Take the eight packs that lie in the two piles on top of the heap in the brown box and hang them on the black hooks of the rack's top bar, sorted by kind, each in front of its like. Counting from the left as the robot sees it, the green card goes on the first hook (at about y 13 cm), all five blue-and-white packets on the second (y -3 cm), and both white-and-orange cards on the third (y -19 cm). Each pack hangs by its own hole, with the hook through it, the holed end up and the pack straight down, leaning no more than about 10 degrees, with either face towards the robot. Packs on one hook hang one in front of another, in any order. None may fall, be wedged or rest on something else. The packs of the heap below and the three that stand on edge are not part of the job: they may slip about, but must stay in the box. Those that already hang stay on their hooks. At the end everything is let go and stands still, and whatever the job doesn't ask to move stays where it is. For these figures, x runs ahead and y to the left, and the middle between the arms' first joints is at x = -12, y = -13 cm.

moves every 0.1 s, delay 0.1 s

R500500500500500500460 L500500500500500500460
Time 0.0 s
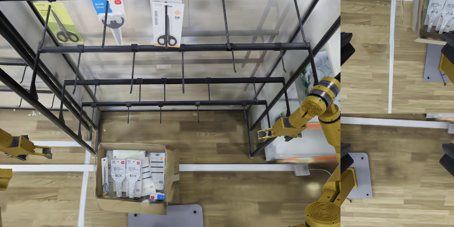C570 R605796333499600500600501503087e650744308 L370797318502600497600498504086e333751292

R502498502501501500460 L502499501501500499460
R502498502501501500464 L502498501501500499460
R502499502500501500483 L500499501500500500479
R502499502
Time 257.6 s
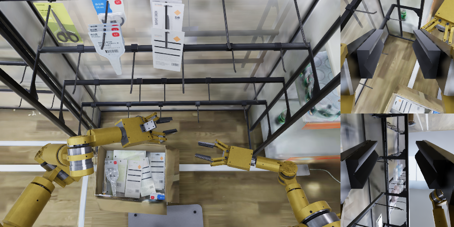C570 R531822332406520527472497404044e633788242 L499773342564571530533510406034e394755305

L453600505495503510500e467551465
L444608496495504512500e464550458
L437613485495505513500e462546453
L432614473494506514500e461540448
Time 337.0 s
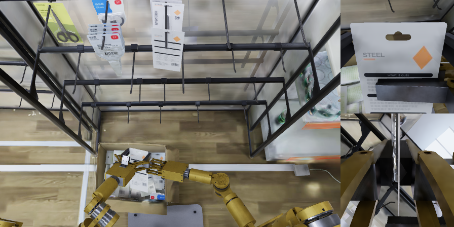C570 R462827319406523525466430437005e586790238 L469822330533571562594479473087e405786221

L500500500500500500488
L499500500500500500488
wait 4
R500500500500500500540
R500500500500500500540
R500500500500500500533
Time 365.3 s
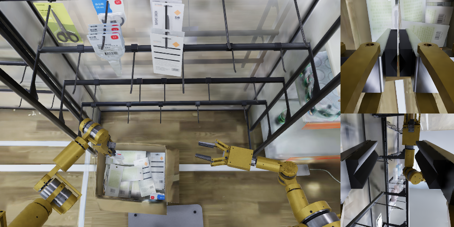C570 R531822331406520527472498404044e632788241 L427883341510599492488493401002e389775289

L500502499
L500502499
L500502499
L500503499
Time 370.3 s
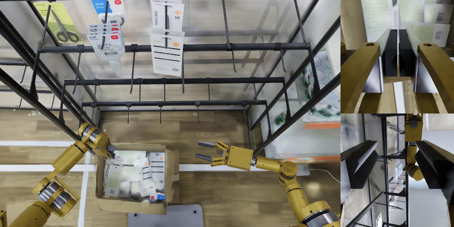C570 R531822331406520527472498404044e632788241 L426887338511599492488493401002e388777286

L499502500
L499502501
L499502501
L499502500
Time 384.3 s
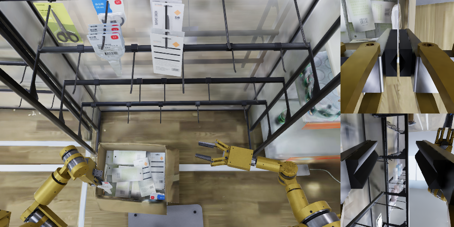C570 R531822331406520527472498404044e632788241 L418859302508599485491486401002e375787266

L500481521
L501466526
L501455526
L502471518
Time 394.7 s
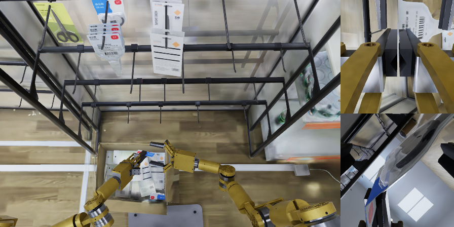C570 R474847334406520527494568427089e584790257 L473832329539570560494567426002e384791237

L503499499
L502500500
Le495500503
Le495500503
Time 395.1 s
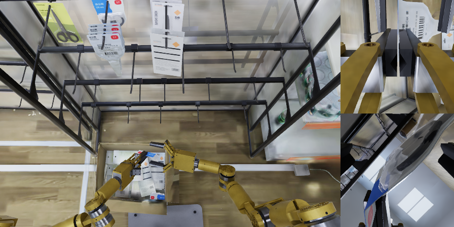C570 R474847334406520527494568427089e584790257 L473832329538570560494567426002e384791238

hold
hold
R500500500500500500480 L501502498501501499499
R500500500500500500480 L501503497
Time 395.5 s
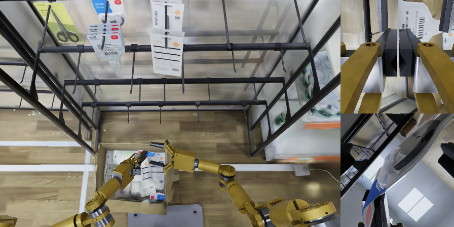C570 R474847334406520527494568427085e584790257 L474831330540569560494568426001e384791238

R500500500500500500465 L498506495
R500500500500500500480 L499505495
R500500500500500500489 L499505496
L499504496
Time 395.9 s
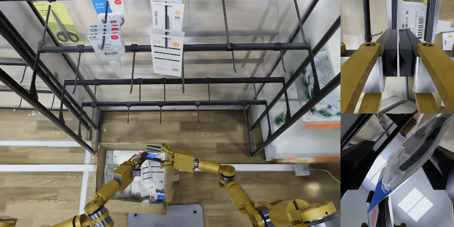C570 R474847334406520527494568427048e584790257 L474833328540569560494568427001e382791237

L499503497
R500500500500500500482 L500503498
R500500500500500499482 L500503498
R500500500500500500487 L499503497
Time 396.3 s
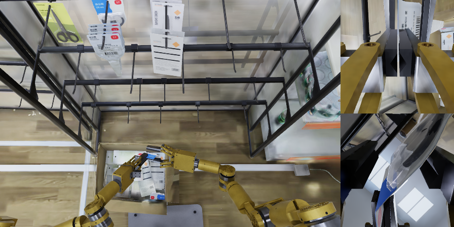C570 R474847335406520527494568427030e584790257 L473834327540569560494568427001e382791236

L499502497
L500502497
L500502498
L500503498
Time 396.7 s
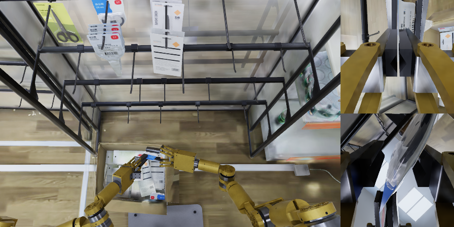C570 R473847334406520526494568427029e584790257 L473834326540569560494568427001e381791235

L499502499
R500500500500500500490 L499502498
R500500500500500500490 L500502498
R500500500500500500493 L500502498
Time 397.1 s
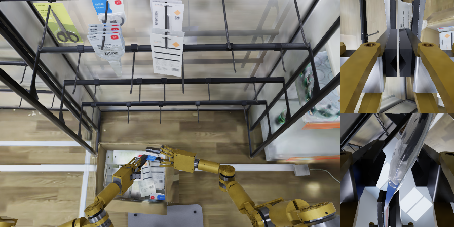C570 R473847334406520526494568427020e584790257 L473835326540569560494568427001e381791234

L500502498
L499503498
L499503498
L499503497
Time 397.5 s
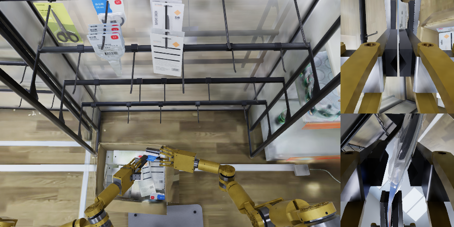C570 R473847334406520526494568427020e584790257 L473836325540569560494568427001e380791234

L500502498
hold
hold
hold
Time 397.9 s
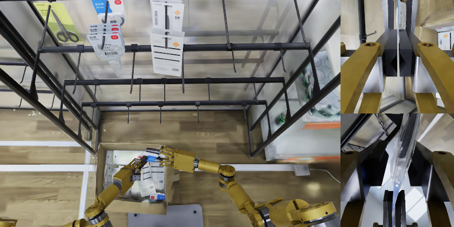C570 R473847334406520526494568427020e584790257 L473836325540569560494568426001e380791233

hold
R500500500500500500480
R500500500500500500480
R500500500500500500490
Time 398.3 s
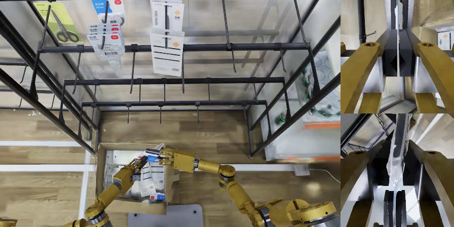C570 R474847335406520527493567426007e584790257 L473836324540569560494567426001e380791233

R500500500500500500494
R500500500500500500494
R500500500500500500494
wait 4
L500500500500500500534
L499500500500500500534
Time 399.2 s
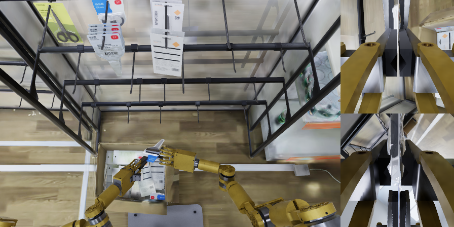C570 R474847335406520527493567426007e584790257 L473836324540569560494567426018e380791233

L498496497500500500540
L496492493500500500533
L496489490500500500521
L496489490500500500509
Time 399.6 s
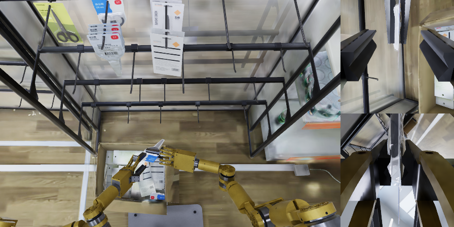C570 R474847335406520527493567426007e584790257 L471833322539569560494567426058e380791231

L497494493
R500500500479504505494 L499498497492485486532
R500500500457509511494 L500500499483470472532
R500500500453510512494 L501502497479465469522
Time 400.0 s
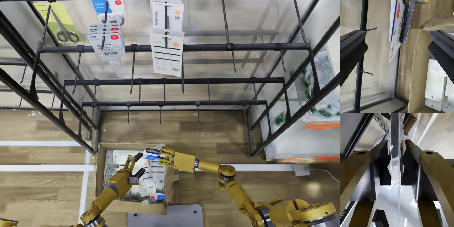C570 R474847334406520527483539409007e584790257 L471831321540568561524556421085e383790224

R500500500453510512493 L501502497479464469505
R500500501454510512493 L502501497480465468500e522491475
R500500501453510512493 L501501496480465468500e517492481
R500500500453510512493 L500501498481466469500
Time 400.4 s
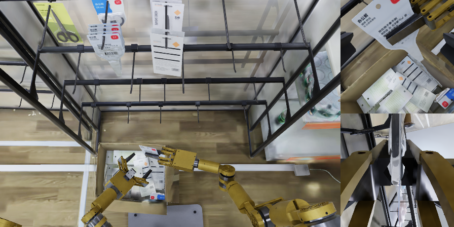C570 R473847334406520526468464413007e585790257 L471832321540569561580506441090e394786212

R501500500453510511494 L502501498480465468500
R496490490474506506494 L499491507488479484500e522496502
R491479481496501501494 L498479517497493499500e511508528
R489476474 L499470527502497503500
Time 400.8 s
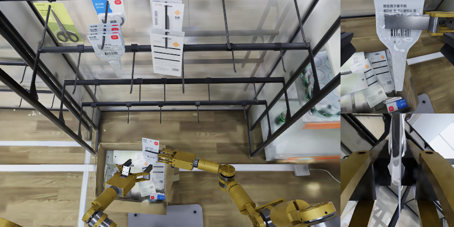C570 R472842332406521527467429438007e586791253 L470829323537571560593476471090e403783210

R489475475 L499470527502497503500
R493486484 L501480517e504506529
R498496494 L502490508e498504514
L499498502
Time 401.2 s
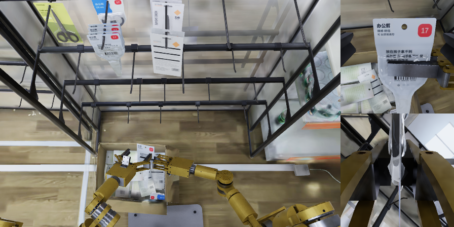C570 R469836326406520526467429438007e588791245 L469822330533571562594480474090e406786220

hold
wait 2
R493495495500501501494
R486490490
R486486487
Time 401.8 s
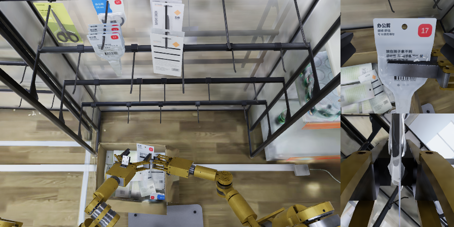C570 R466834324406520528467429438007e587791242 L469822330533571563594480474090e405786221

R489485487
R492486487
R493486486
R496492491
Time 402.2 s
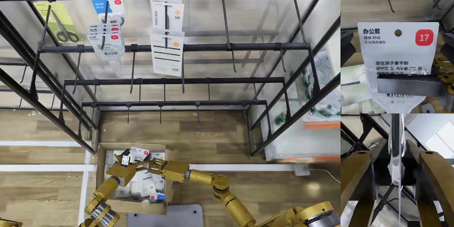C570 R462828319406520527467429438007e587791239 L469822330533571563594480474090e405786221

R499497497
hold
hold
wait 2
L500500500500500500480
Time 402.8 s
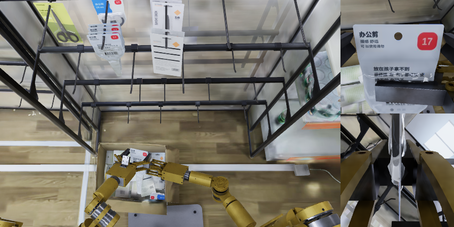C570 R462828319406520527467429438007e587790238 L469822330533571563594480474087e405786221

L500500500500500500480
L500500500500500500486
L500500500500500500489
L500500500500500500489
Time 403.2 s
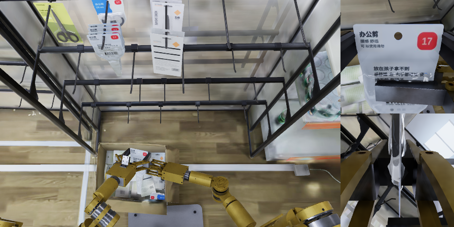C570 R462828319406520528467428438007e587790237 L469822330533571563594480474083e405786221

L500500500500500500489
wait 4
R500500500501500500539
R500500500501500500539
R500500500500500500531
R500500500500500500512
hold
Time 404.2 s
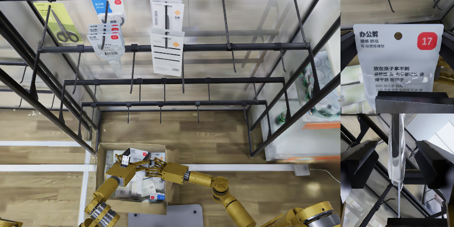C570 R462828319406520528467429438043e587790237 L469822330533571563594480474083e405786221

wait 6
L495499504
L491497508
L489496510e483509524
L489495510e478510529
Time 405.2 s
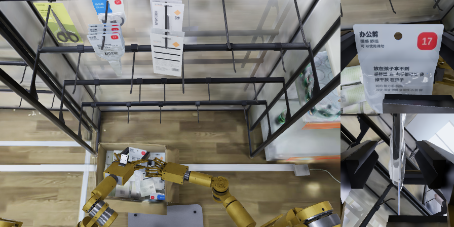C570 R462828319406520528467429438043e587790237 L466821332533571562594479474083e402788225

L487494513
L489495512
L489496511e483505524
L489496510e478505528
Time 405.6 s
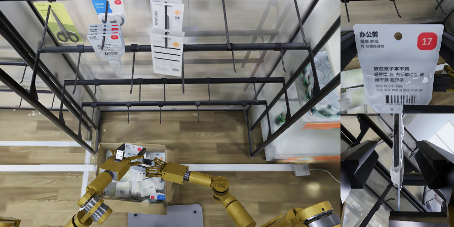C570 R462828319406520528467429438043e587790237 L463820336533571562594479474083e396790232

L479483519506500502490
L472471524510500501490
L478464518514500501490
L485460511518499501490e474501486
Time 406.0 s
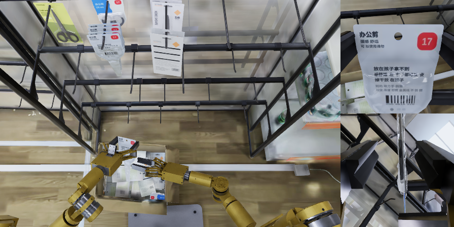C570 R462828319406520528467429438043e587790237 L454808345532562572595484472083e387791237

L491462504518499501490e473500479
L489464503518500502490
L490463503518500501490
L490463504518499501490
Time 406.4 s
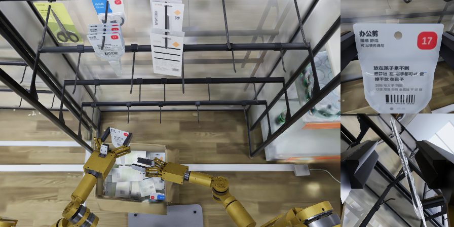C570 R462828319406520528467429438043e587790237 L451790348532539586595491469083e379791230

L495461504518498502490e494496478
L500459503518497502490e504497481
L509456502516495500490
L516452503515493500490
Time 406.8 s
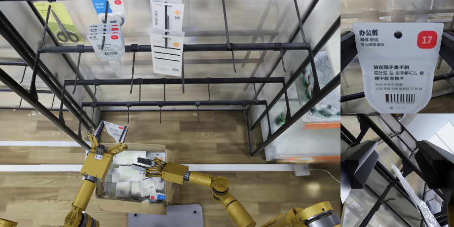C570 R462828319406520528467429438043e587790237 L450771350526515595596500473083e379790225

L524449503514492498490
L528449503514492498490
L530449502513492498490e543498532
L530448503513491498490e543495541
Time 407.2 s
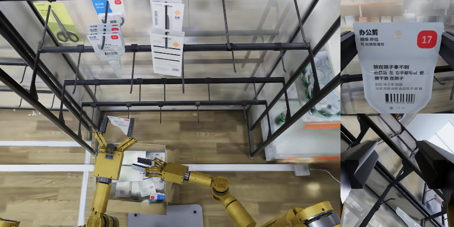C570 R462828319406520528467429438043e587790237 L461749350512493599599501488083e397789231

L529443504512492498490
L527443505509493498490
L519443507501494498490e549476560
L513442510494495499490e544456610
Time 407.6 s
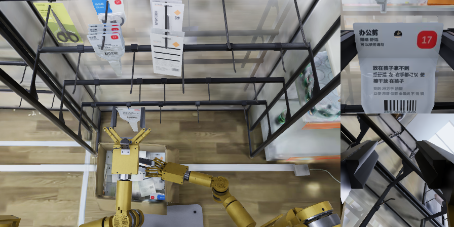C570 R462828319406520528467429438043e587790237 L468730353500490599600501500083e416777256

L510431511491497498490
L506423512490498499490
L500417511490499500490e524346611
L493411509491498501490e512341577
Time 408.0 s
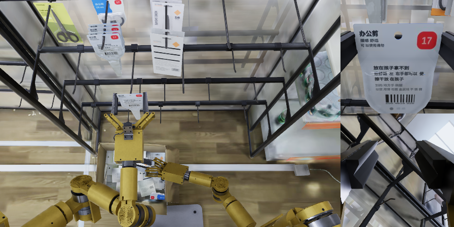C570 R462828319406520528467429438043e587790237 L471715359498508600600499502083e427749290

L492431503497498501490e504391541
L488433500500498501490e499420518
L487438502498499500490
L485437502498500499490
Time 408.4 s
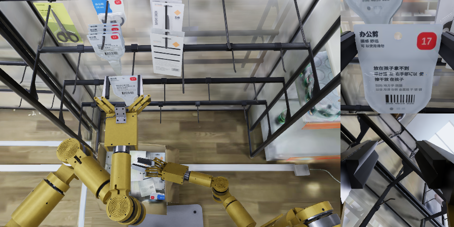C570 R462828319406520528467429438043e587790237 L466687360497515599600501503083e429709305

L484438501499500499490
L485440501498500498490
L485440501e486441495
L490462500e489462496
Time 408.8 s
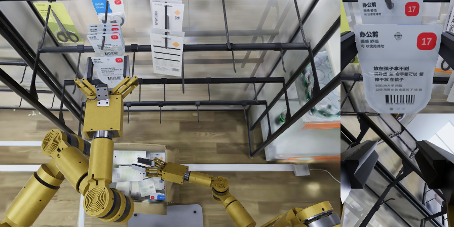C570 R462828319406520528467429438043e587790237 L461665361497518598600500503083e426691306

L494484500
L499499500
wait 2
L500500501
L500501502
L499501502e492490501
L499502502e489487501
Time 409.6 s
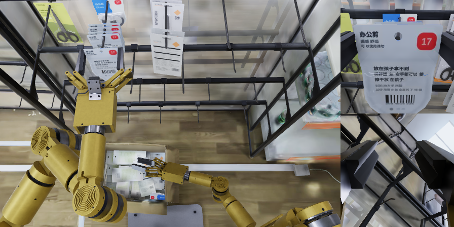C570 R462828319406520528467429438043e587790237 L461664362497518598600499503083e423685306

L497498502
L498499502
L499500502
L499501502e489487500
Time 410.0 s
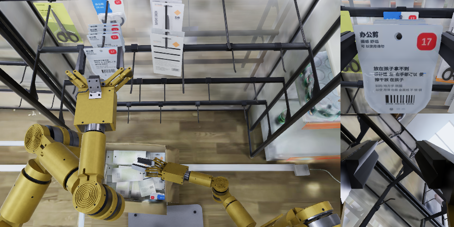C570 R462828319406520528467429438043e587790237 L460664363496517598600500504083e420682306

L499502502e487484500
L496496503
L498499503
L499501502
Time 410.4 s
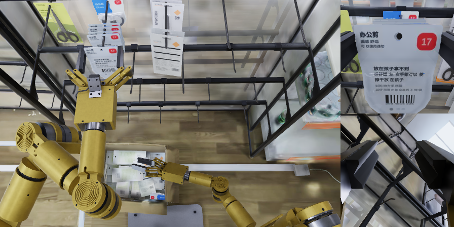C570 R462828319406520528467429438043e587790237 L460664364496517598600500504083e417678307

L500501502e491487498
L500501502e489484498
L496496503
L498499503
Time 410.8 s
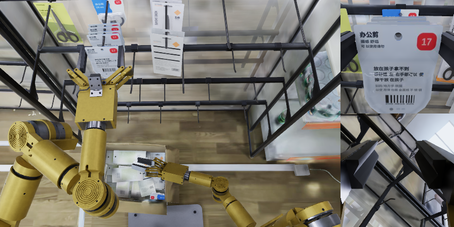C570 R462828319406520528467429438043e587790237 L460665365497517598600500504083e414676307

L500500502
L500501502e492488497
L500501502e490485496
L497498502
